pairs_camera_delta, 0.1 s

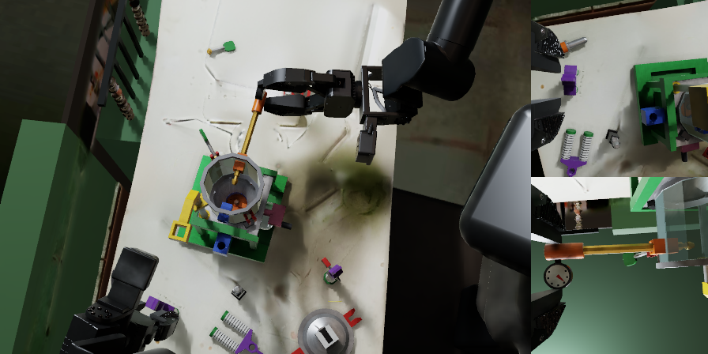R -6 -150 1006, -100 -1 3, -2 -35 -93, 52. L -188 219 924, 12 3 99, 92 36 -12, 29. Camera 1105, 0 -30 -96

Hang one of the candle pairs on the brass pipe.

R: grip=-14 | L: position x=-7 y=+1 z=-1 rotation rx=-1.1 ry=-0.7 rz=+1.8 grip=+1
